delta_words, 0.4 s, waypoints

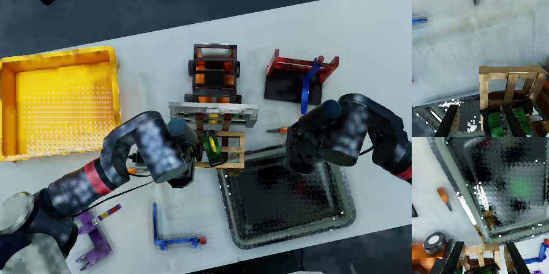R 208 838 137, -20 98 -3, -13 -6 -99, 48. L -49 854 111, 17 98 -1, 6 0 100, 48. Camera 992, 0 98 21, 100 0 0

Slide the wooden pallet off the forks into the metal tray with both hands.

R left 111 down 14 near 32 tipaway 3 ccw 4 tipright 1 L right 0 tipaway 0
